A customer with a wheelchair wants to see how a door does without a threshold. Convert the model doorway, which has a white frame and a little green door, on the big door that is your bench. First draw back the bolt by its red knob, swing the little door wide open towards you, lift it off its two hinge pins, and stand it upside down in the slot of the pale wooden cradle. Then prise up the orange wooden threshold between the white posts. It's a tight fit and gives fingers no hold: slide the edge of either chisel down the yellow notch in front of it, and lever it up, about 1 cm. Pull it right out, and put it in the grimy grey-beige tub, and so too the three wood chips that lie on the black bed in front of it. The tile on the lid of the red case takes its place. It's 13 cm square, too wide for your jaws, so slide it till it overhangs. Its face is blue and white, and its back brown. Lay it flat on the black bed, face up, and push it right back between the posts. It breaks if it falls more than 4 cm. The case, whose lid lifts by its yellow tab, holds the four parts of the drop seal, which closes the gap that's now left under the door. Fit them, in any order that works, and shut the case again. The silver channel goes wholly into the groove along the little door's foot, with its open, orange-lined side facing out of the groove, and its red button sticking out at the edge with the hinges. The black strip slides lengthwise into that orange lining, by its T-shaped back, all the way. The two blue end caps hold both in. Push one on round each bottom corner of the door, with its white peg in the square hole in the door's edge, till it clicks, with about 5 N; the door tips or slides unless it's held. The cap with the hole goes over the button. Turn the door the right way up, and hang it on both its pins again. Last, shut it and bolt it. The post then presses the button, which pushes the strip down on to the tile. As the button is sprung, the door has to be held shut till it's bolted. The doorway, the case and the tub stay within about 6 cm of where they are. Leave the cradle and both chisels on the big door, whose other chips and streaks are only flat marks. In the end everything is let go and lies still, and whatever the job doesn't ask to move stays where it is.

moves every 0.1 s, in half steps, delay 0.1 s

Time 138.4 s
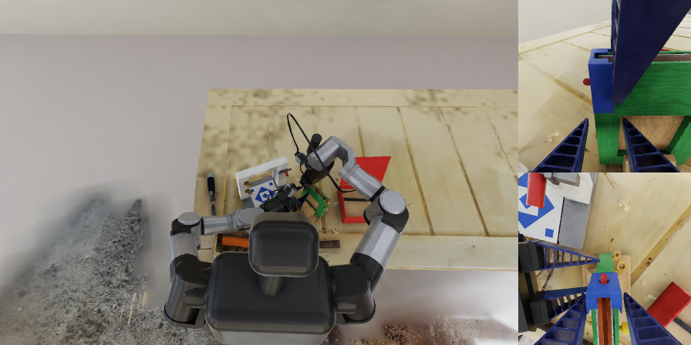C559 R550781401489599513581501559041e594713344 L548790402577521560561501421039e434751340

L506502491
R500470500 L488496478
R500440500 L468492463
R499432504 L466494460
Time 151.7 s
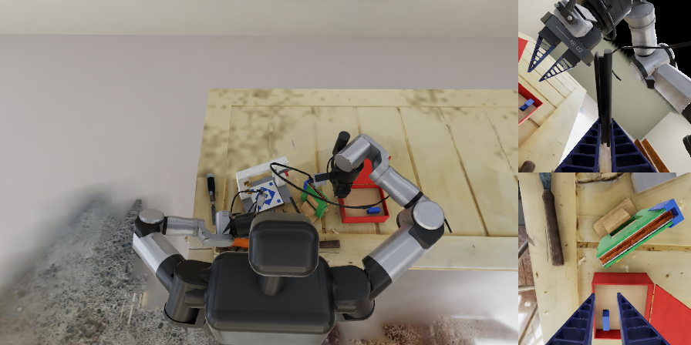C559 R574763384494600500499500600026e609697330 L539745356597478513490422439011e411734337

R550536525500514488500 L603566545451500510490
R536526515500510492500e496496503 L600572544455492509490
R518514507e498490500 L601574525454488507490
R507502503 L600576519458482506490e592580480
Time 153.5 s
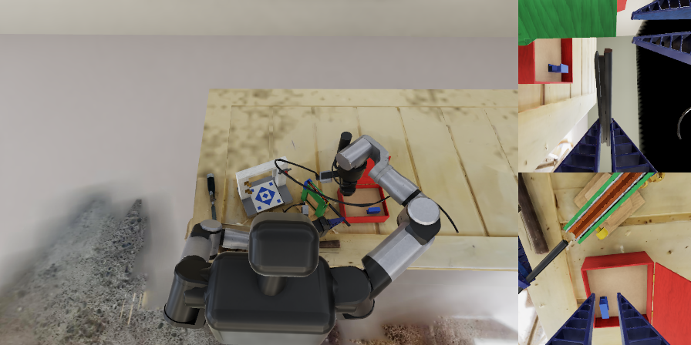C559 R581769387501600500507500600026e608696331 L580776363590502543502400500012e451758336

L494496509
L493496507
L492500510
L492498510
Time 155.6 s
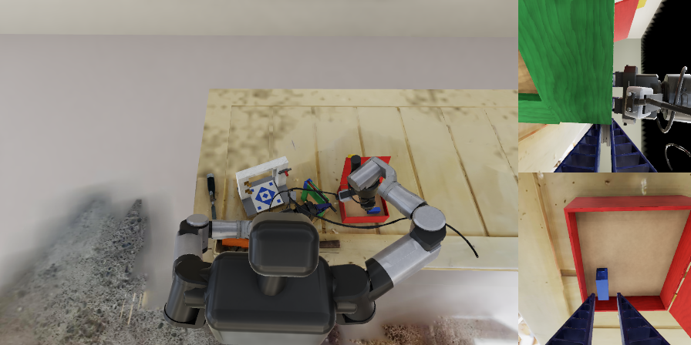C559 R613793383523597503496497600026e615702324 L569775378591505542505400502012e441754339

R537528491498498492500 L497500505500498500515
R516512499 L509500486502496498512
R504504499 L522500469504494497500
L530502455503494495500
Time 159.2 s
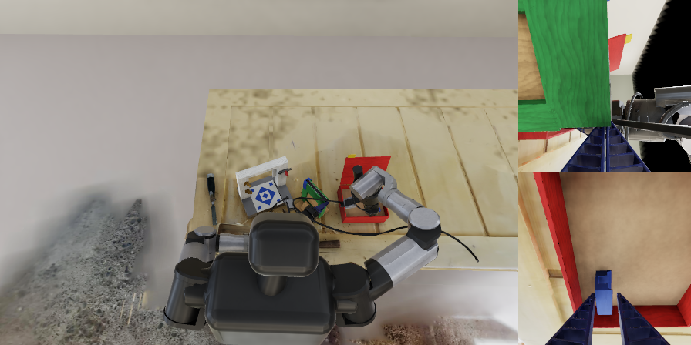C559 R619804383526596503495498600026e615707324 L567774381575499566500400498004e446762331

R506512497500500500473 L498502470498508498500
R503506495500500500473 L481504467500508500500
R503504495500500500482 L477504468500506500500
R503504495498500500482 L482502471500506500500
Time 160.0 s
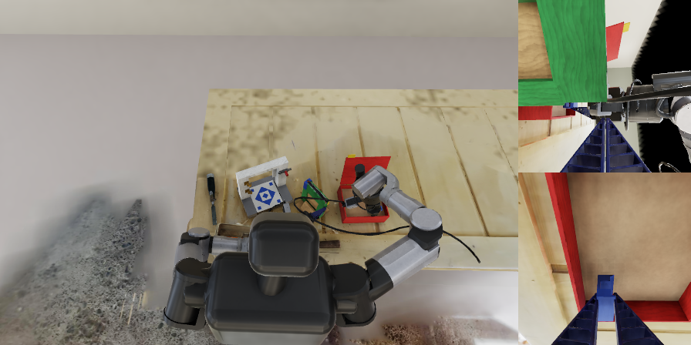C559 R620799383526597503495499600018e616705323 L563774374579498562500400498004e440763330

R502476500 L501502496
R500492500 L501502496
L501502496
L501502496
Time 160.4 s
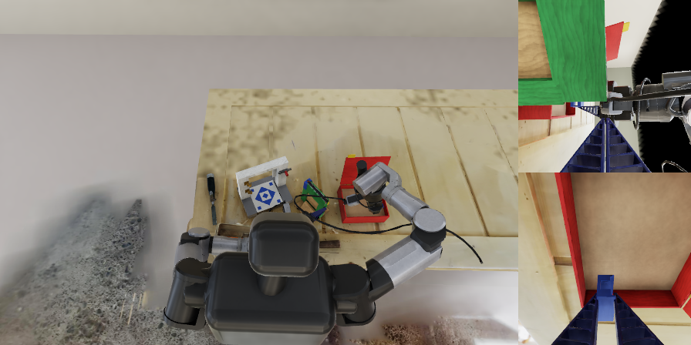C559 R620796383526597503494499600018e616703322 L563774373579498561500400498004e440763330

hold
hold
hold
hold
R476482501503512507490 L486486503513494506540
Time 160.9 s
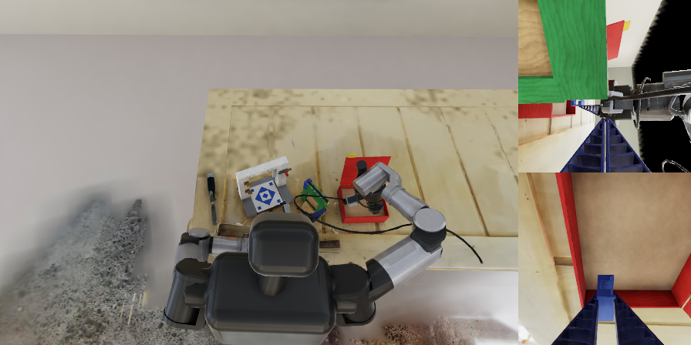C559 R620796383526597503494499600018e616703322 L563774373579499561500400498004e440763330

R450464504507522515490 L471472506527486511540
R417440512513530524490 L454454505540478517527
R398426512514536530490 L446444504549474521507
R392418513514538532490 L444442503551474523500
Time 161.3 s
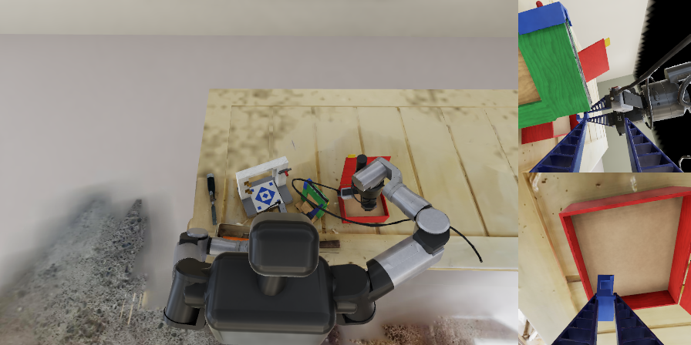C559 R604785383511599505518493598018e616699321 L554765374570489571514405471043e438763329

R392420513514540530490 L442442505551472523500
R392420513514538530490 L450450504544476518500e487508486
R390420511514538532490 L458458502538480515500e487506488
R392420513514540532490 L467470507527484511500
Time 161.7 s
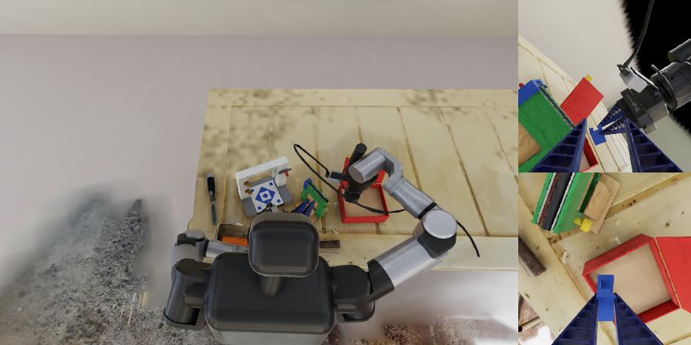C559 R582769385491598515549492587018e616694320 L544755375559473576535423446043e436763328

R391420513514538532490e500492498 L478478504520490508500
R392420511516538529490e498496500 L488490502511494504500
R391424507514538532490 L496496501
R403434507512530528490
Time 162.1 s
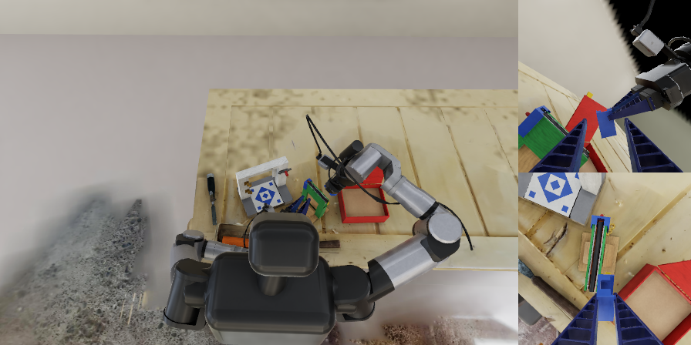C559 R560753387476592530575498566018e616692320 L541752376556469576540429442043e435763328

R418440508510526522490
R440458506509520515490
R456470505506512511490
R478486500503504506490
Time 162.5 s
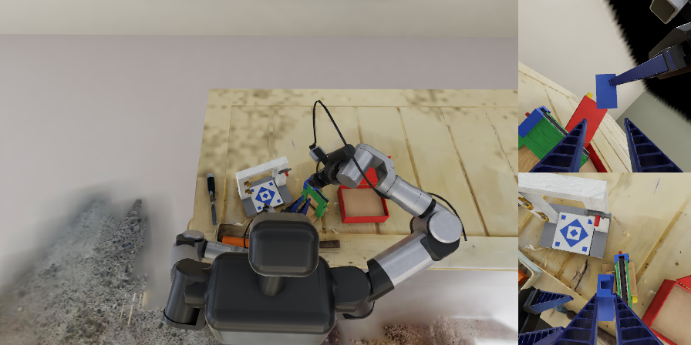C559 R547743389470587539584505554018e614690321 L541752375556469577540429442043e435763328

R492494500
hold
hold
hold
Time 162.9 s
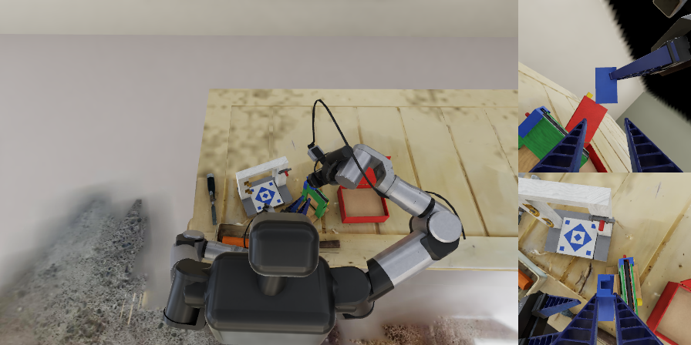C559 R546743388469587540584505554018e614689321 L541752375556468576540430441043e435763328

L509492515498502500500
L520484529498504502500
L526476538
L526478538
L523484532
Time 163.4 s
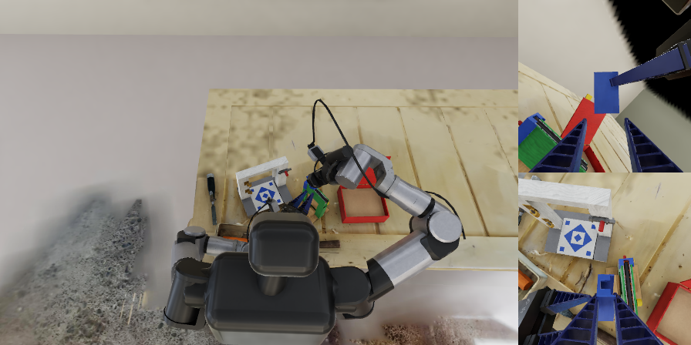C559 R546743389469586540584505554018e614689321 L546749382558470576540430441043e437761331

L519488525
L511492514500500500460
L503494506500500498460
L500498502500500500471
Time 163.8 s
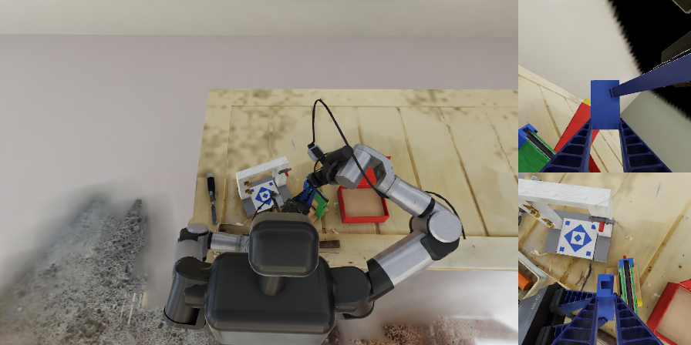C559 R546743389469586540584505554018e614689321 L548748385558470576540430441029e440760333

L500498502500500500471
L500498502500500500471
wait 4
R500500500500500500516
R500500500500500500516
R500500500500500500513
hold
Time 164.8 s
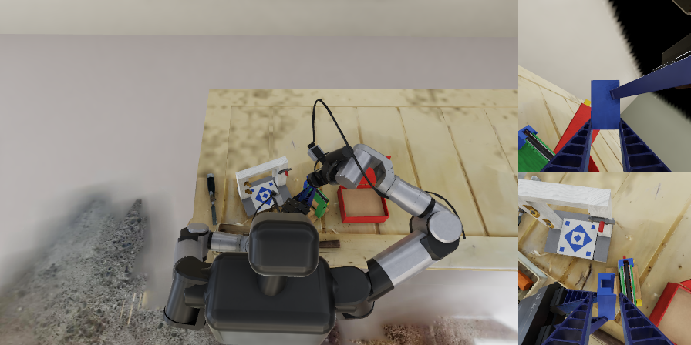C559 R546743389469586540584505554032e614689321 L548747385558470576540430441029e440760333

hold
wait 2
R508480490
R515458481
R513458485496506503511
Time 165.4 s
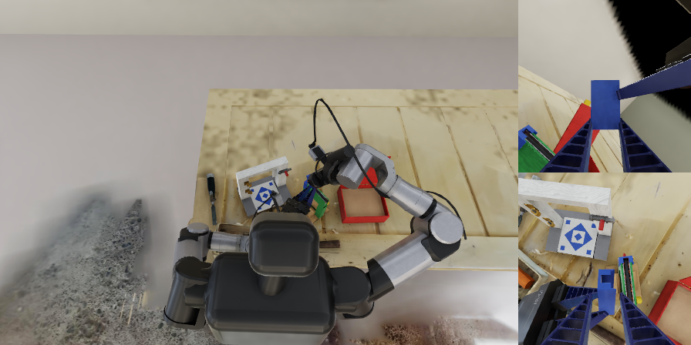C559 R547740387469587540584505554032e614689321 L548747385558470576540430441029e440760333

R513470491491512506511
R512486500478530514507
R511494506468544523500
R512502508460552526500
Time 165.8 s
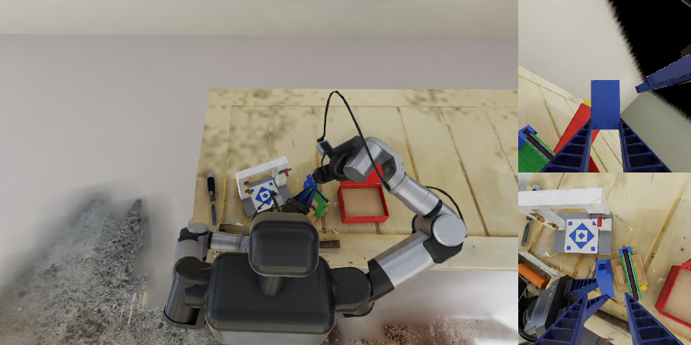C559 R550735385468589533592521534043e614687321 L548747385558470576540430441029e440760333

R514500509458556526500
R514500509456556527500 L500500502511496512490
R514500509459556528500 L499502504521490526490
R512502510462552526500 L496502509537484544490
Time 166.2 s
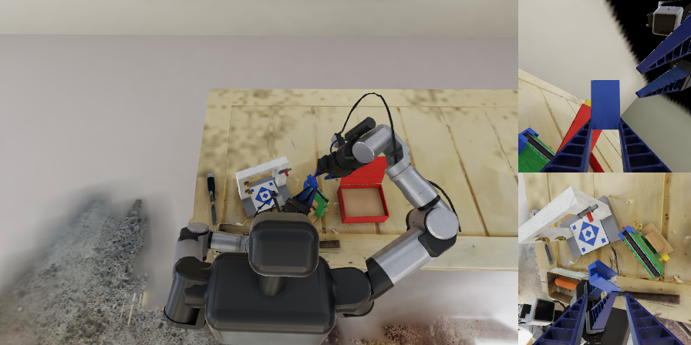C559 R552735387460590520589543486043e612689324 L548747385558469575548439437029e440758334

R514504508463546521500e496520513 L496502513547480554490
R509504504472532516500 L497502515550478557490
R505502505482522512500 L498502513550478559490
R502502502491512506500 L498502513550478557490
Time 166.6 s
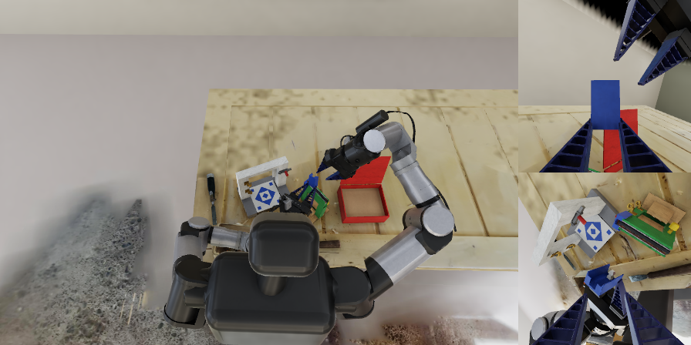C559 R554735388454588513576547455043e611691326 L548748387560467573574490434029e440754338

R502504500 L496502513550478556490
L498502511542482547490
L498502509534486540490e497492507
L498502509524490530490e496496503
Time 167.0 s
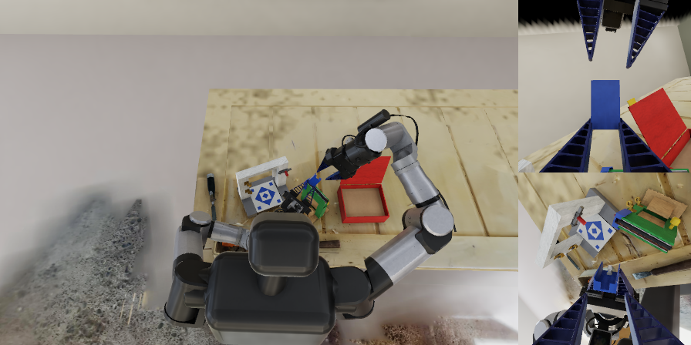C559 R554735388453587513575547454043e611691326 L548748389563466570577537448029e441751341

L497502507516492519490
L499500504508496509490
hold
hold
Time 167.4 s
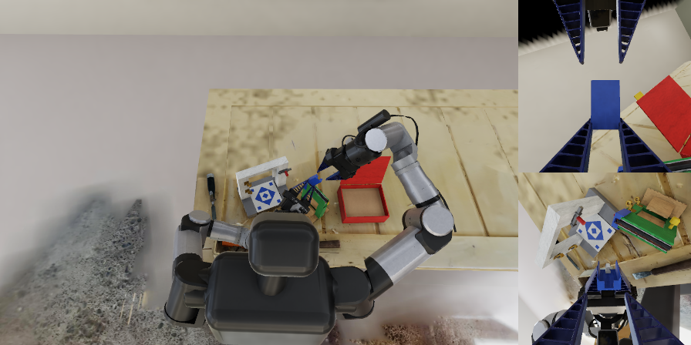C559 R554735388453587513575547453043e612692326 L547748390564467570575547454029e441750341

hold
R492518502502500502500
R486538503504500501500
R482546501
R480544504
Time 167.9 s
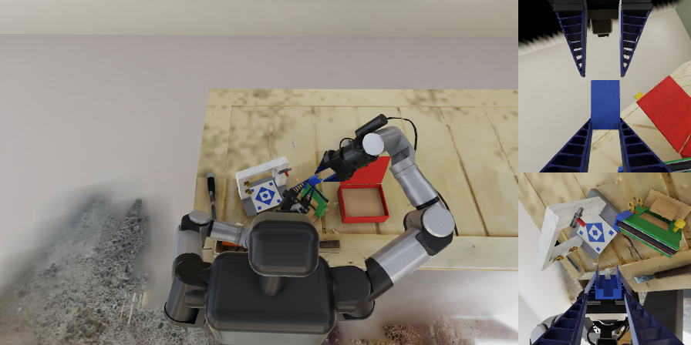C559 R552741389453587515574548454043e612693325 L547748390564467570575547454029e441750341

R480536504
R484530503
R492516502502500500460
R498506500502500500460
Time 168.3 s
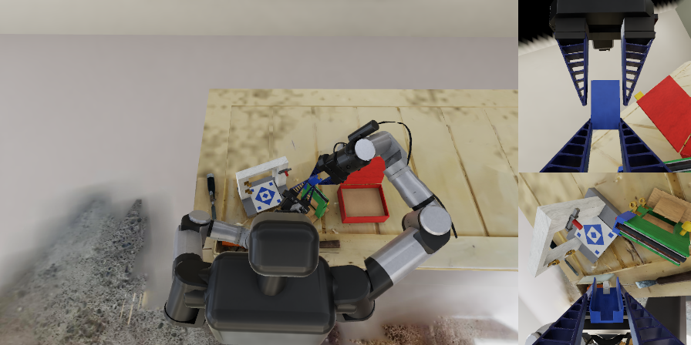C559 R549747389453587515575548454030e612695326 L547748390564467570575547454029e441750341

R500500500500500500470
R500500500500500500471
R500500500500500500471
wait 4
L500500500500500500516
L500500500500500500516
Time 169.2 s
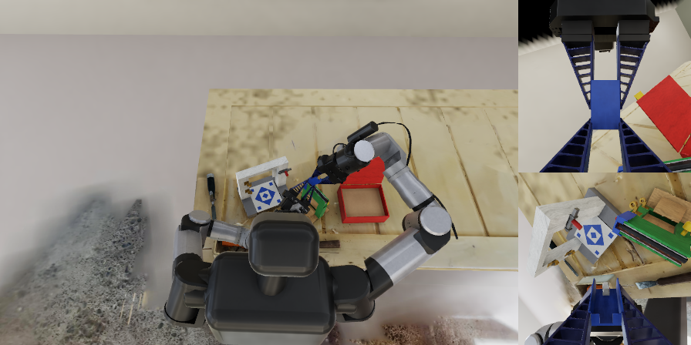C559 R549747389453587515575549454029e613695326 L547748390564467570575547454030e441750341

L500500500500500500514
hold
hold
hold
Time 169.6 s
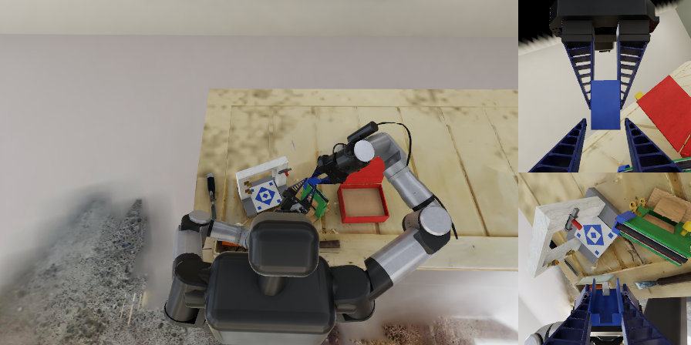C559 R549747389453587515574549454029e613695326 L547748390564467570575547454044e439751341

hold
L482508483
L467518466
L471534467492502502500
L484538479484504503500
R526510495502484491490 L498572490464510503500
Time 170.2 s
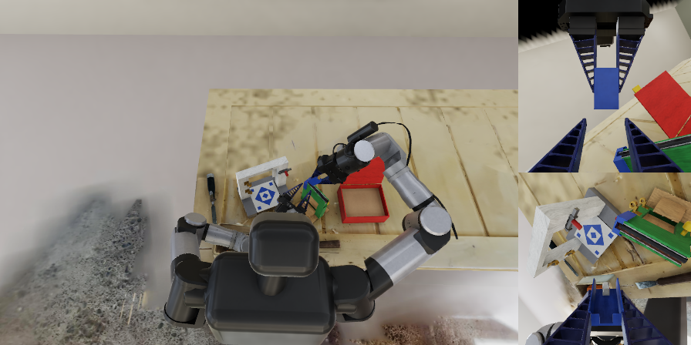C559 R549747389453587515575549454029e612696326 L542753385564471571575545451044e435752339

R551518490505468485490 L509606494446516504500
R567530479506454478490 L520622486438518506500
R573538465507444472490 L528624478438518506500
R564544453507440472490 L541600468448516504500e511512492
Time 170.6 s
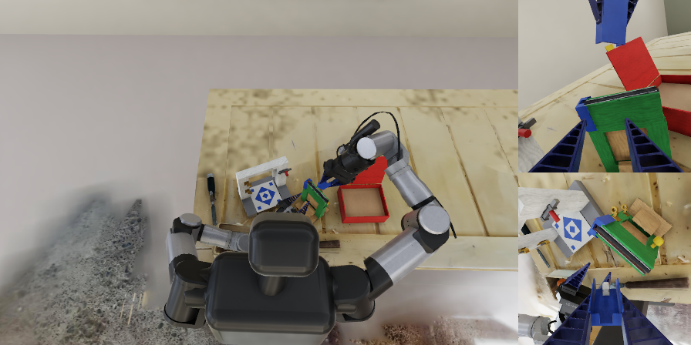C559 R562753385464593505592537484029e612696326 L545778383573504568566520428044e433752339

R552544445507440472490 L544578467456512503500e521514494
R542550445507438472490 L543548467467508498500
R531554449507436472490 L534524477478506500500
R515566464507440472490 L522508486490504500500
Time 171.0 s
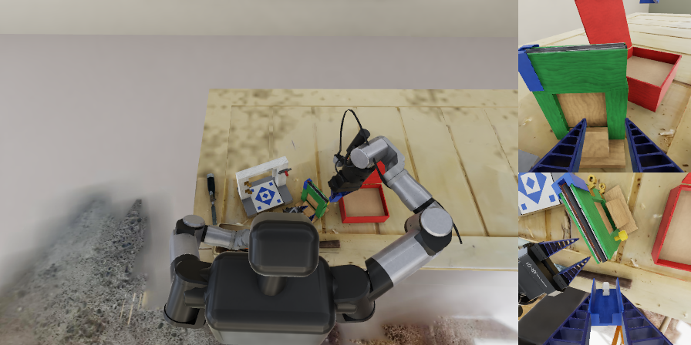C559 R571763375483599499594517529029e613697325 L553790377577522560561501421044e436753338

R504572479509442474490 L509498494
R489572496506454480490
R485568507505466485490
R483554509503482493490
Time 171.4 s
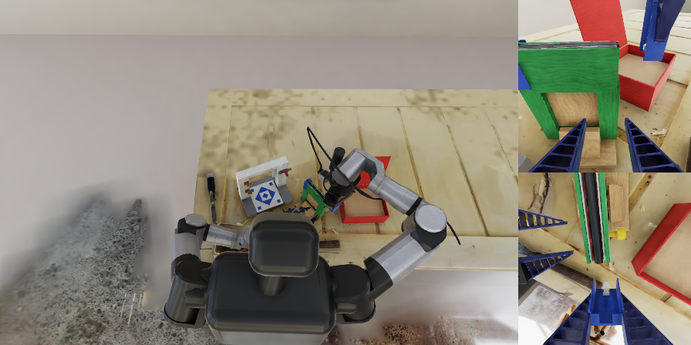C559 R571777374499600502580499559029e612700328 L554790376577522559561501421044e437753339

R487540507
R495520505
R498508500
hold
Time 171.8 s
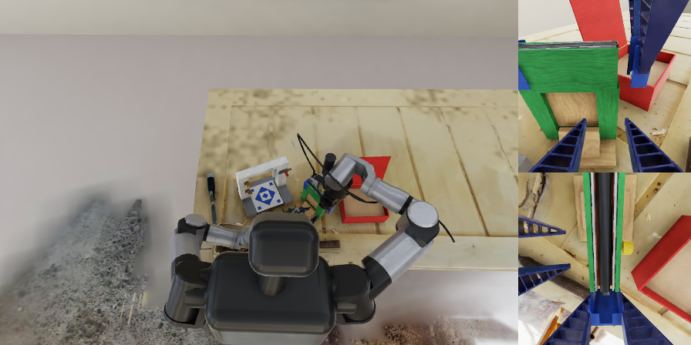C559 R569781375499600502579499561029e610703330 L554790376577522559561501420044e438753339

hold
R497500505500502500490 L516500511
R493500507502504498490 L531502521
R495500505 L532500526
L527502525
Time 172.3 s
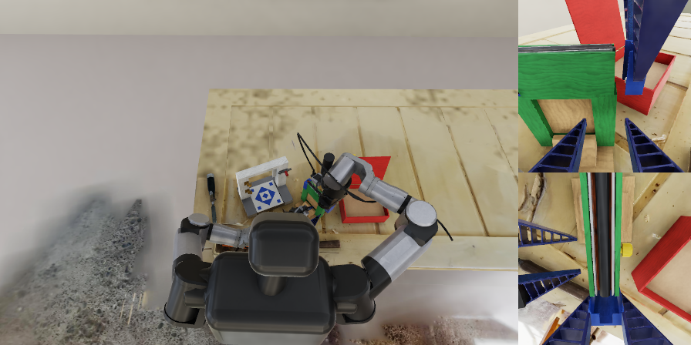C559 R568782376500600503580498560029e610703331 L559791379578522559560501420044e441753340

L520502520
L516502517
L509502513502498500460
L503498506502500500460
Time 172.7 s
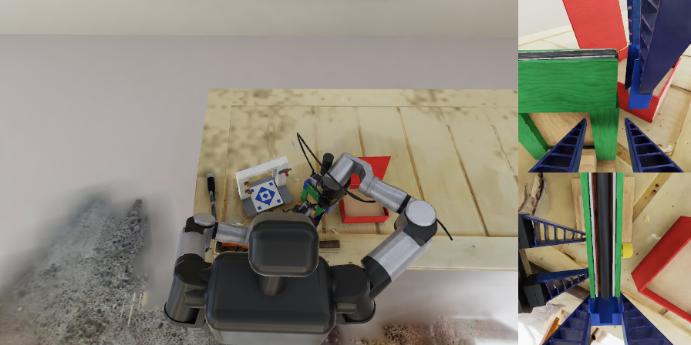C559 R568782376500600503580498560029e609703331 L562791382578522559560502420030e445753340

L498498502500500500470
L498500502500500500471
L498500502500500500471
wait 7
R499500504503500504490
R496500509505500505490
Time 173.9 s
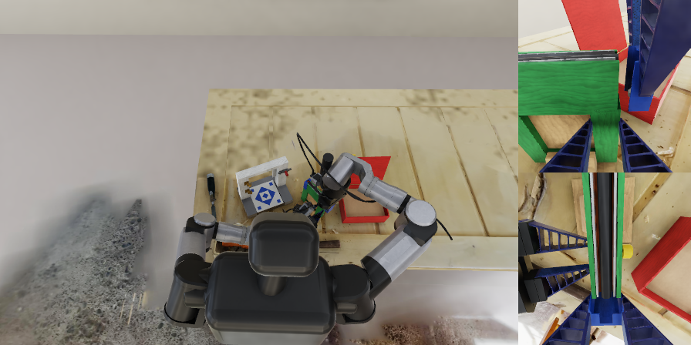C559 R568781376499600504580498560030e609703331 L562791382578521559560502420030e445753340

R494500511
R492500512
R491500514
R492498514
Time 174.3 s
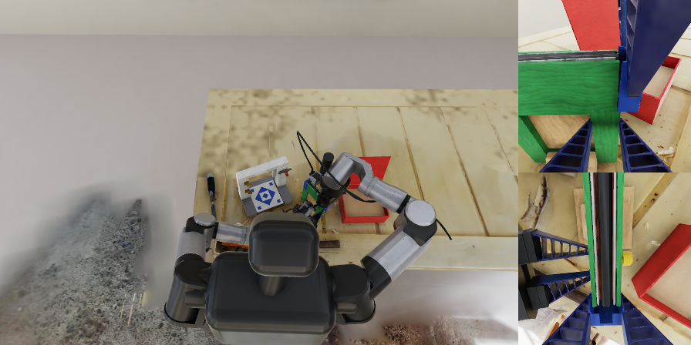C559 R566781379498600505580498560030e609704332 L562791382578521559560502420030e445753340

R492500512
R492500512
R492500512500500502490
R490500512503500504490
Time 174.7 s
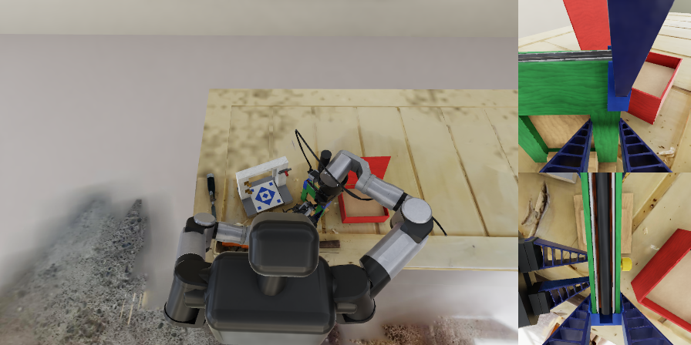C559 R565781380498600505580498560030e607704333 L562791382578521559560502420030e445753340

R491500514 L504498497
R489498516505500503490 L504498497
R490498512505500503490 L505498495
R492500510 L505500493
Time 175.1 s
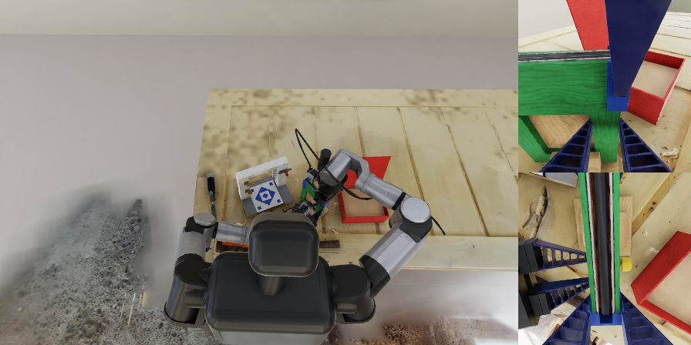C559 R565781381498600505580498559030e607704334 L562791383577522560561502421030e445753340

R491500508 L506500491
R493500507 L506498491
R493500507 L506498491
R493500507 L506500491
R493500507 L506498491
R493500507 L506498491
R493500507 L506500491
R493500507 L506498491
R493500507 L506498491
R493500507 L506500491
R493500507 L506498491
R501500496 L506498491
R509500486500500502490 L506500491
R517500474498500498490 L506498491
